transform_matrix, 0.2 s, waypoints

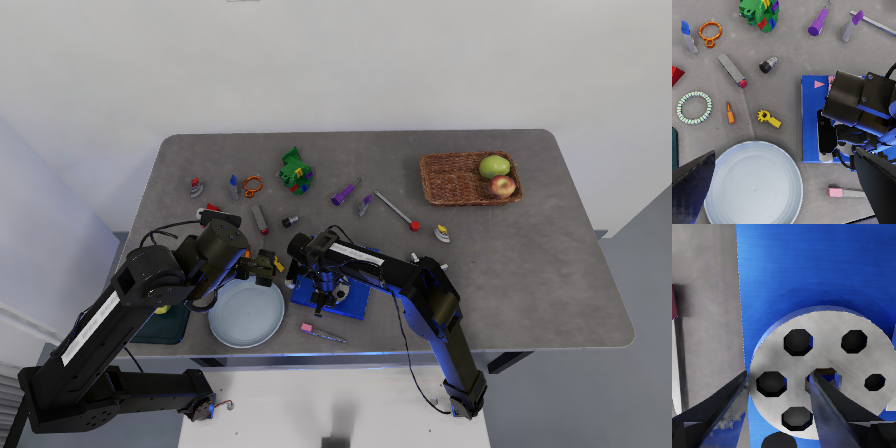R 249 3 59, -1 -1 -100, 96 -28 0, 37. L 215 152 355, 63 -15 -76, -23 -97 0, 85. Camera -121 -34 986, 53 2 -85, -1 -100 -3
right matrix: 0.280 0.960 -0.006 0.249 0.960 -0.280 -0.010 0.003 -0.011 -0.003 -1.000 0.059; gripper: 0.037
left matrix: 0.742 -0.231 0.629 0.215 -0.180 -0.973 -0.146 0.152 0.646 -0.005 -0.764 0.355; gripper: 0.085

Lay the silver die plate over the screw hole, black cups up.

right matrix: 0.262 0.965 0.000 0.251 0.965 -0.262 -0.013 0.006 -0.013 0.004 -1.000 0.052; gripper: 0.000
